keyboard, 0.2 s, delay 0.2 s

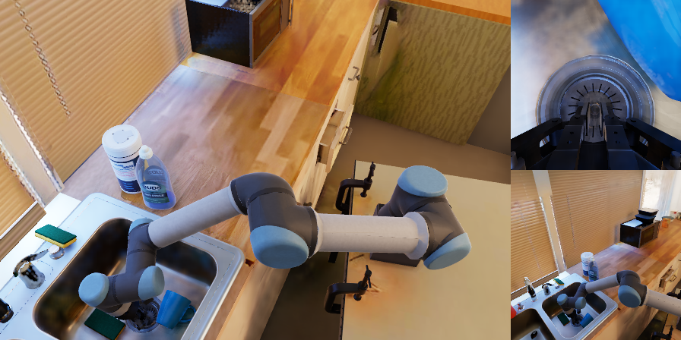R -341 1219 471, 20 97 14, 58 0 -81, 12. Camera 1268, 0 75 66, 100 0 0

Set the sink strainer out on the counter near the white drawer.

> r10 x12
